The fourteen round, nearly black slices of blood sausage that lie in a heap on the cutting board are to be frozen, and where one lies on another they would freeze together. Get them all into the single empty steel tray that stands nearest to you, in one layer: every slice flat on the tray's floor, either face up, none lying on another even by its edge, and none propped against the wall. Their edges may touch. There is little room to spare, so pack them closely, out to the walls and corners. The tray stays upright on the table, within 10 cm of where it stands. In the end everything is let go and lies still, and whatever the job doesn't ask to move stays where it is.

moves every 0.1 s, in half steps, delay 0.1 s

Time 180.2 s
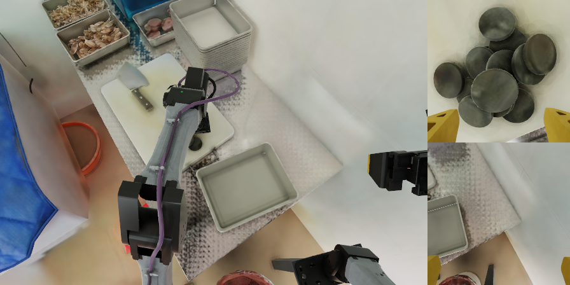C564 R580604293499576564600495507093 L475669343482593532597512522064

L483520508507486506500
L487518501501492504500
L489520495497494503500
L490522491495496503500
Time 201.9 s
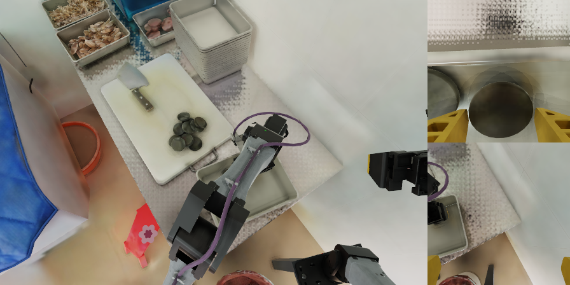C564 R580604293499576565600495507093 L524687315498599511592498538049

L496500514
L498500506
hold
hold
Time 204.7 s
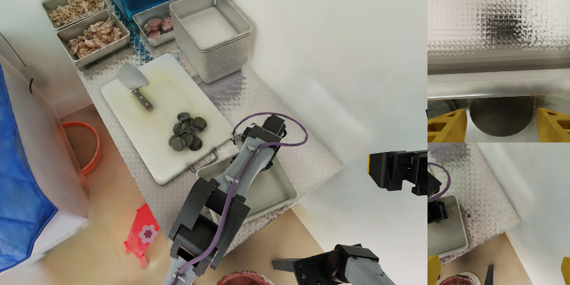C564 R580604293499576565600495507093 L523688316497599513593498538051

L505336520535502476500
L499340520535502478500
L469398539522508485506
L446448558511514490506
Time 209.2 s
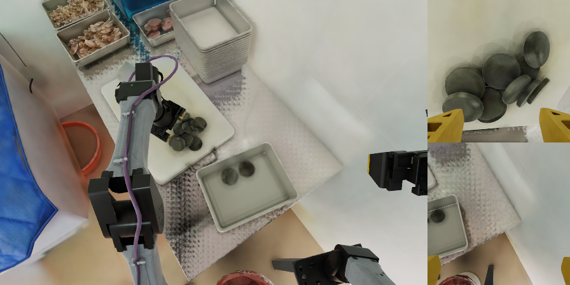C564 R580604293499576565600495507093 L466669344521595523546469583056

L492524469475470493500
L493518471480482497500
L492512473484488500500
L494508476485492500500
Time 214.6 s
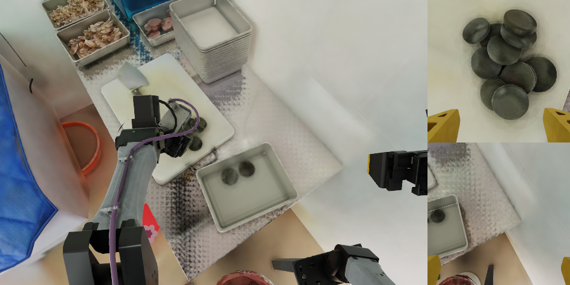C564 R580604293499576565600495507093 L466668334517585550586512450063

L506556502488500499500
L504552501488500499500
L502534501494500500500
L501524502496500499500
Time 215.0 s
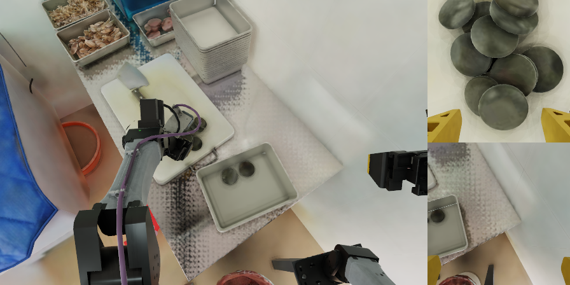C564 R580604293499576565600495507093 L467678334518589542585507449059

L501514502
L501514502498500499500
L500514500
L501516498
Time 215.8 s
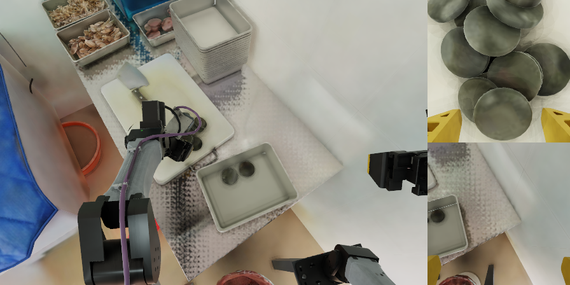C564 R580604293499576565600495507093 L467680334518589542585507448059

L501510496
L501508496
L501508496
L501508496
L501508496
L500508494
L499506496
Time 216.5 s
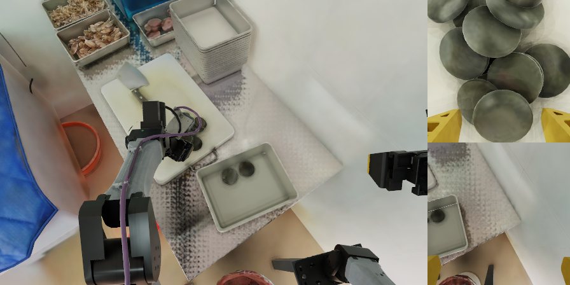C564 R580604293499576565600495507093 L468681334518589541585506448059

L499504496
hold
hold
hold
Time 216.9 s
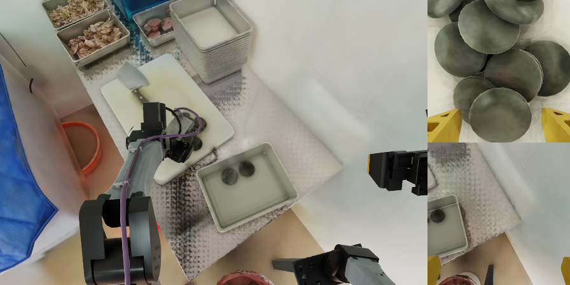C564 R580604293499576565600495507093 L468681334518589541586506449059

hold
hold
L500498500499500502480
L500498500499500502480
L500498500499500502489
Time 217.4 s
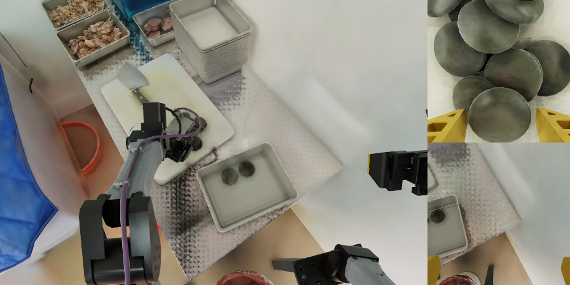C564 R580604293499576565600495507093 L468681334518589541586506449045

L498498501499500502495
L498498501499500502495
L498498501499500502495
L497456505510500503505
L497416510520500501500
L504382509528502503500
L508352510534502505500
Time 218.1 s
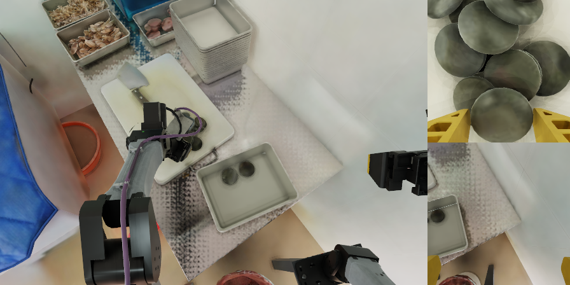C564 R580604293499576565600495507093 L468676334518587545585509449045

L543384511523510508500
L576432511507518512500
L621470505493528519500
L647492493485532525500
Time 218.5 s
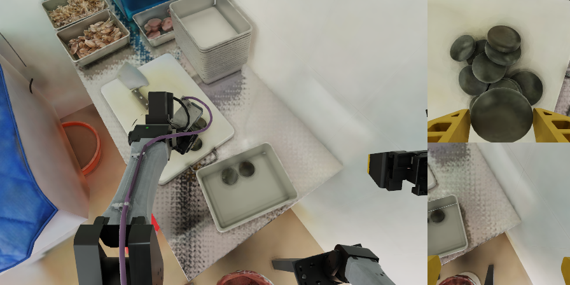C564 R580604293499576565600495507093 L479664337518584550580517442045

L655506476482534530500
L653508461481534534500
L642504448484532537500
L633498442487532540500
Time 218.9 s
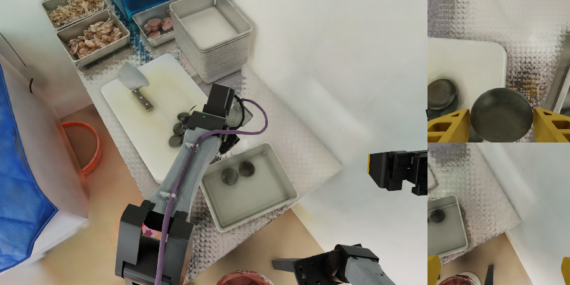C564 R580604293499576565600495507093 L510665334517590540561522424045

L612500436490530539500
L595500436492526537500
L562524446493518533500
L540544459497514528500
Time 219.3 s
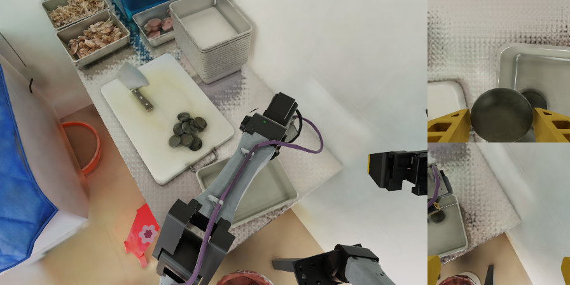C564 R580604293499576565600495507093 L535666323510593535539528413045

L508570477497506520500
L490586491498500514500
L488588507499498510500
L496578522503496505500
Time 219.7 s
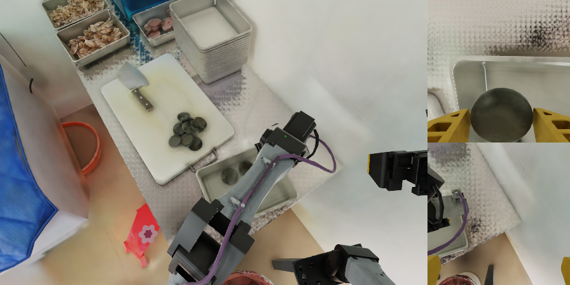C564 R580604293499576565600495507093 L536679318504595531535528410045

L506554531506498502500
L505538528506498500500
L500520523506496500500
L495510517506496502500
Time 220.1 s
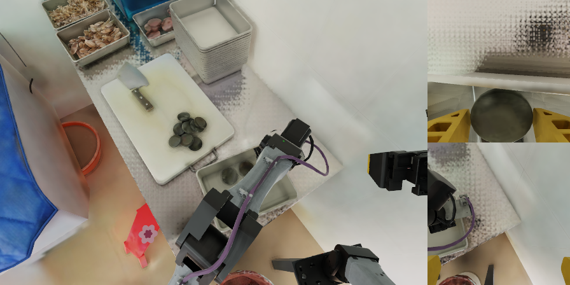C564 R580604293499576565600495507093 L537685320504595532535529411045

L493506513
L491506510
L489506510
L489506510
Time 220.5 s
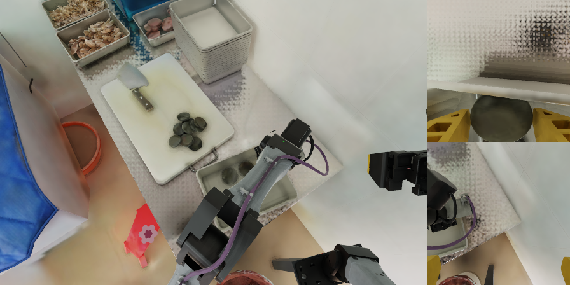C564 R580604293499576565600495507093 L537684321504594533535530411045

L490506508
L495506505
L496502501
L498502501
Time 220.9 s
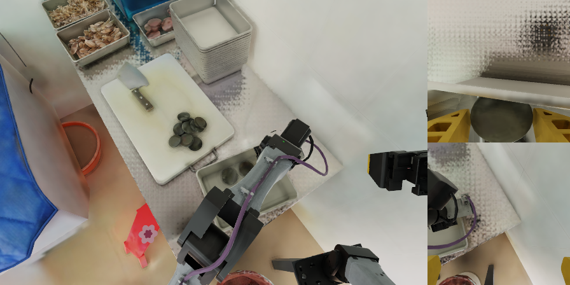C564 R580604293499576565600495507093 L537685322503594534535531412045

hold
hold
L496508499
L497512497498500501500
L497514497
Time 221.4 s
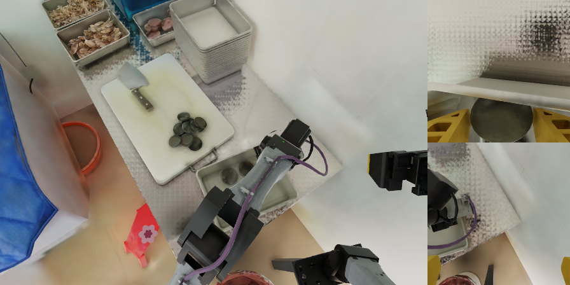C564 R580604293499576565600495507093 L537686322503594534535531412045

L496514499496500501500
L497516497
L497516497496500501500
L497516497
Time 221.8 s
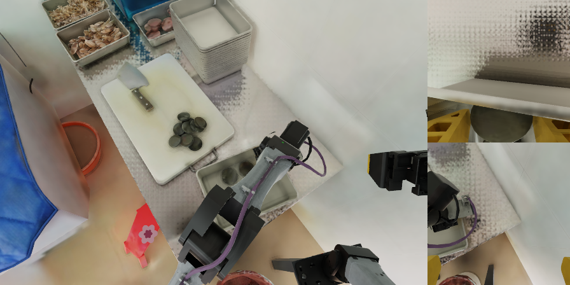C564 R580604293499576565600495507093 L536688321501595533535530411045

L499516498495500503500
L499516498
L497516497
L500500500500500500500
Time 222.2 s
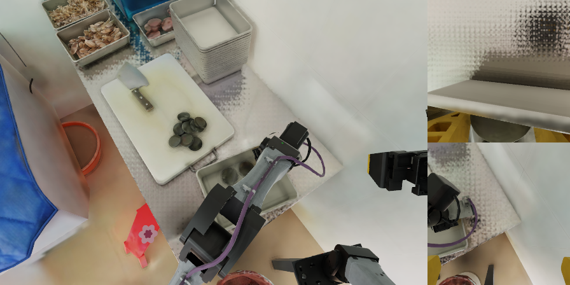C564 R580604293499576565600495507093 L536689321501595532535530411045

hold
L500500500
L501498498
L499496498
L499494498
L499492498
L499490496
L499488496
L499486496
L497484495
L498482493
L498484493
L497484495500500500514
L498484493
L498484491
L498488491498502499491
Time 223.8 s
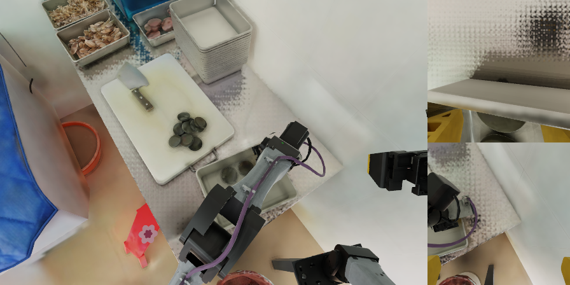C564 R580604293499576565600495507093 L536688322501594533536531412056

L498488491498502499491
L498488491498502499494
L500486494
L501486496
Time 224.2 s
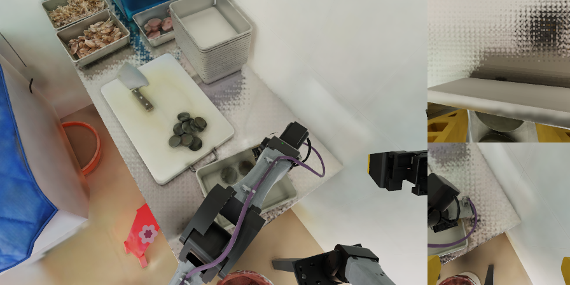C564 R580604293499576565600495507093 L536689321500595532535530412049

L503486497
L507444504508502492500
L512402511516500486500
L513372514523500481500
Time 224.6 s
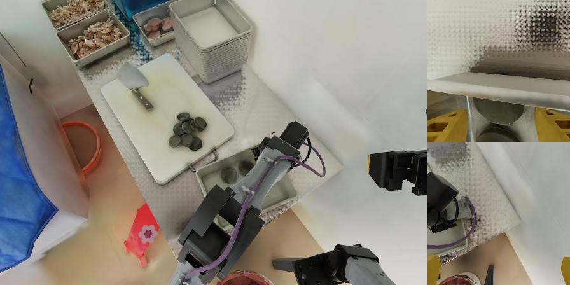C564 R580604293499576565600495507093 L536681321502594535536532412049

L513362514526500480500
L501376519523500481509
L490392524517500482509
L456448542501500490506
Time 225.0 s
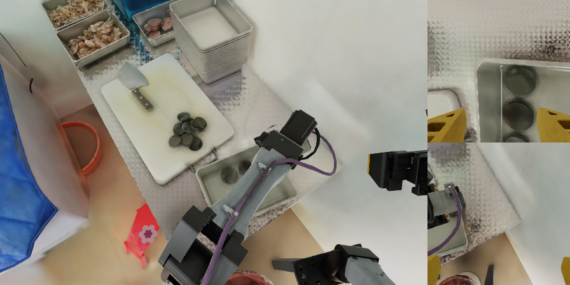C564 R580604293499576565600495507093 L535663322511589544540537416057

L424492563487500495500
L383508577477502492500
L362518578470506490500
L362530563466510487500
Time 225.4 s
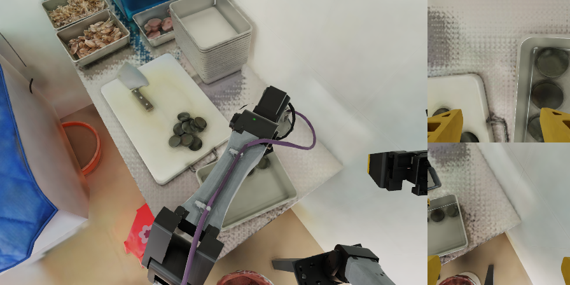C564 R580604293499576565600495507093 L513658334513591539547529417058

L370536547467512483500
L378538526467514477500
L380536518470514472500
L379532512473512468500
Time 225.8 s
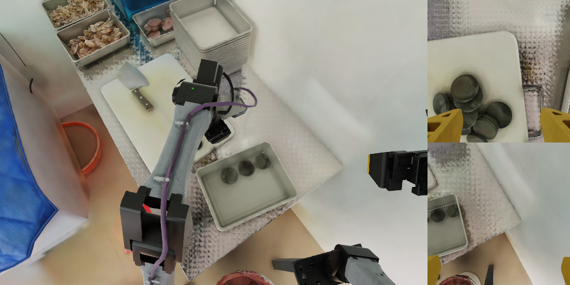C564 R580604293499576565600495507093 L491659340520594528550515415058

L379532506476512465500
L397530498482510464500
L415530492486510465500
L447540490485510469500
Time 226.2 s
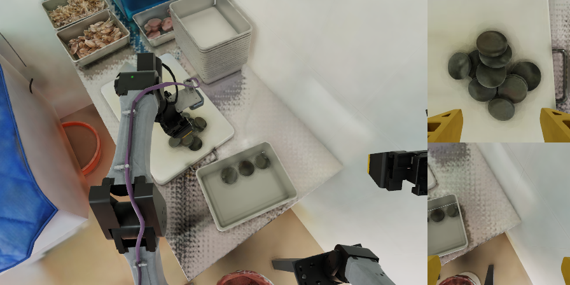C564 R580604293499576565600495507093 L465659341533592523555501416058

L468548498487510472500
L496558501487510478500
L513560499486510482500
L516548502489508487500
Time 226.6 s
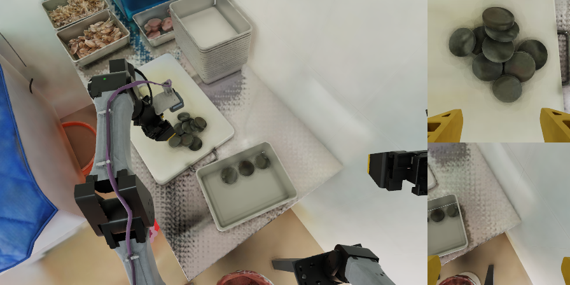C564 R580604293499576565600495507093 L461663340539590519553494416058

L514540502490508489500
L512534503492506490500
L511530505494506490500
L511528507496504491500
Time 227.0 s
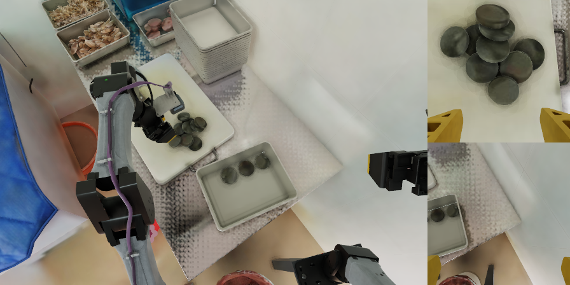C564 R580604293499576565600495507093 L462664340541590517552493415058

L511528507496504491500
L509528506496504493500
L505520503497502495500
L503508503
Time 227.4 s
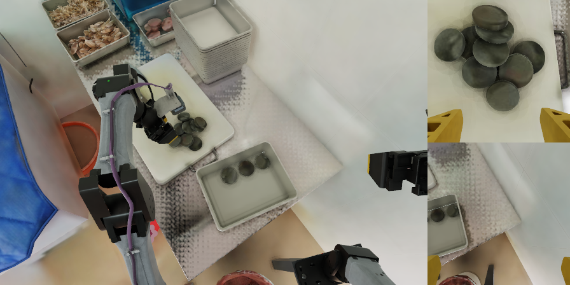C564 R580604293499576565600495507093 L463668340544589515551489415058

hold
hold
hold
hold
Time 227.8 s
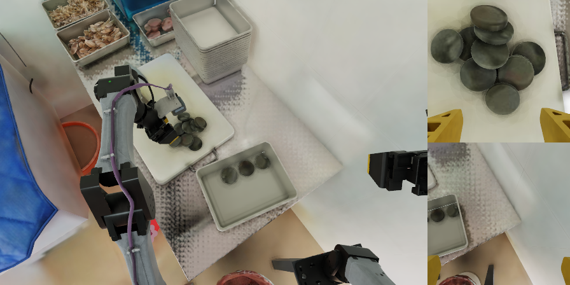C564 R580604293499576565600495507093 L463668340544588515550489414058

hold
L501508498499504502500
L501520496498508501500
L502540492494514500500
L503560490490516499500
L504570486486514498500
L504568485484510498500
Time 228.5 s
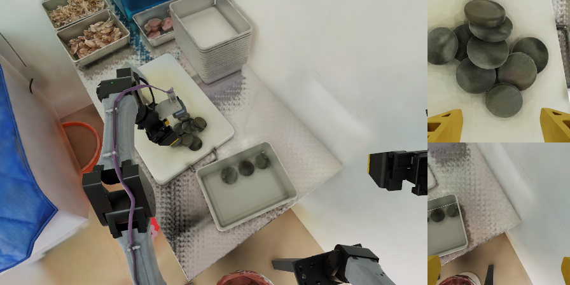C564 R580604293499576565600495507093 L463674340545589510545487412058

L504550486488506499500
L504538486488504499500
L504532486490502499500
L504530486490502499500
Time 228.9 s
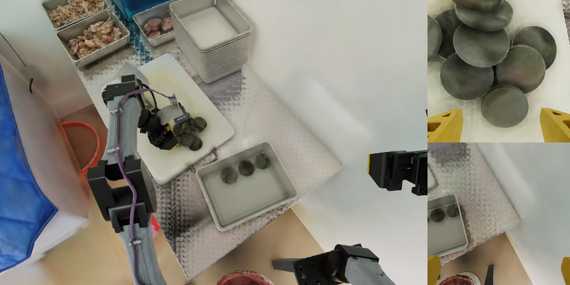C564 R580604293499576565600495507093 L463679339546589506543484411058

L504528486490502499500
L504530486490502499500
L504530486490502499500
L504528486490502499500
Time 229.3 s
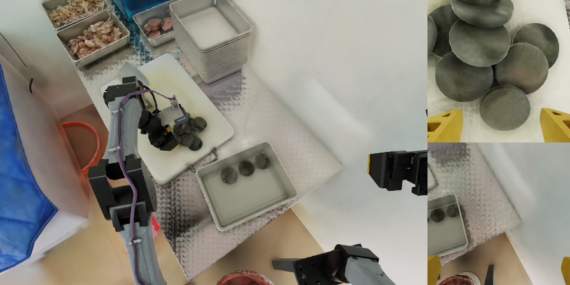C564 R580604293499576565600495507093 L463681339546589505543483411058

L503524488490500499500
L503522488492500500500
L503518488492500500500
L503516488492500500500
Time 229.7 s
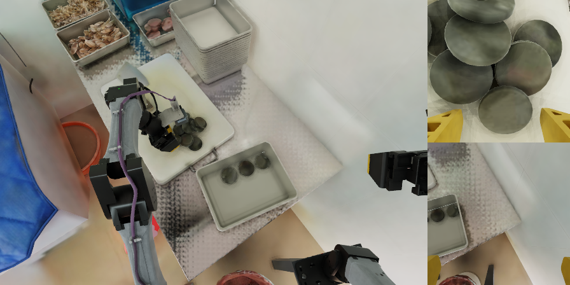C564 R580604293499576565600495507093 L463682339546589504542482411058

L503516488492500500500
L503516488492500500500
L503514488492500500500
L503512490494500500500
L502508492
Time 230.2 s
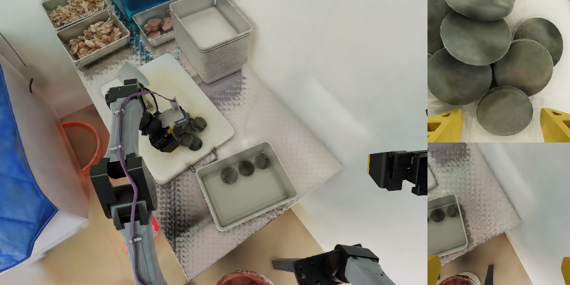C564 R580604293499576565600495507093 L463683339547588502542480412058

L502504494
L502504494
L502504494
L501502496
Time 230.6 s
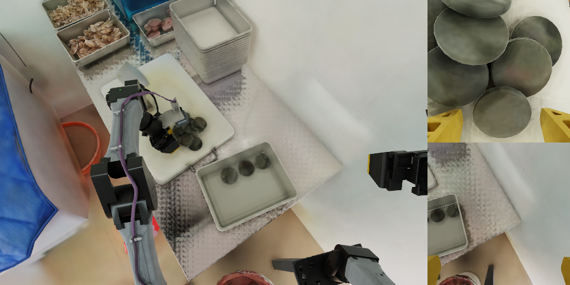C564 R580604293499576565600495507093 L464683338547588501542479412058

hold
hold
hold
L498498499500500500481
L498498499500500500481
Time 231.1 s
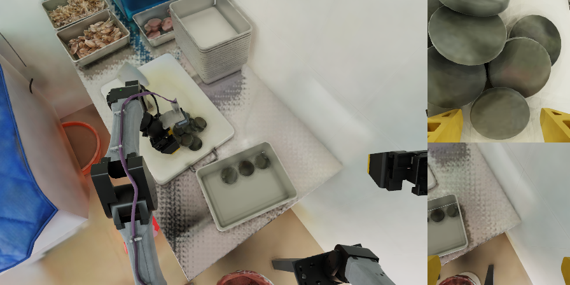C564 R580604293499576565600495507093 L464684338547588501542478412047

L498498501502500501490
L498498501502500501495
L498498501502500501495
L498498501502500501495
L496458507512500503505
L497418512521500506500
L496382514530500506500
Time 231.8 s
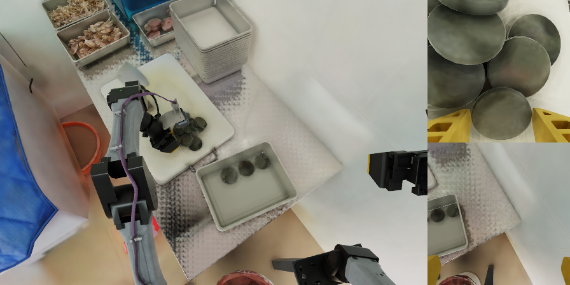C564 R580604293499576565600495507093 L464682337546589501542479412044

L497348518539500508500
L514338508540502513500
L532348496535502515500
L567388472524502525500
